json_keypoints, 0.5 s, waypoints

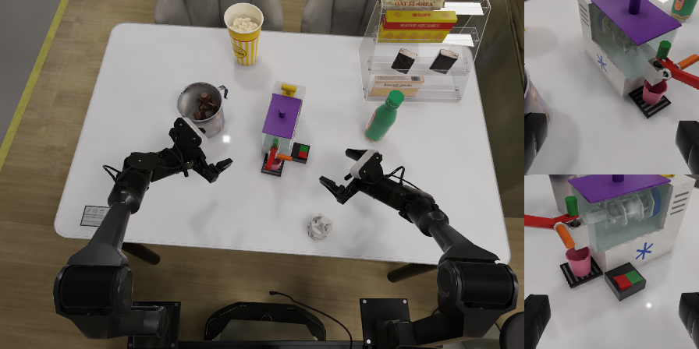R 388 -141 141, 58 70 -42, 77 -64 -1, 89. L 400 174 190, 58 -58 -57, -72 -69 -3, 89. Camera 13 40 978, 38 1 -92, 6 -100 1
{"right": {"points": [318.9, -225.2, 191.2, 346.4, -106.3, 141.4, 430.1, -175.9, 140.7]}, "left": {"points": [330.0, 244.2, 257.7, 360.5, 136.5, 188.0, 439.3, 211.8, 191.5]}}

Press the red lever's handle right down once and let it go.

{"right": {"points": [319.0, -225.3, 191.1, 346.3, -106.2, 141.2, 430.5, -176.3, 140.4]}, "left": {"points": [328.8, 240.7, 265.1, 359.9, 129.4, 201.5, 438.8, 205.3, 201.5]}}
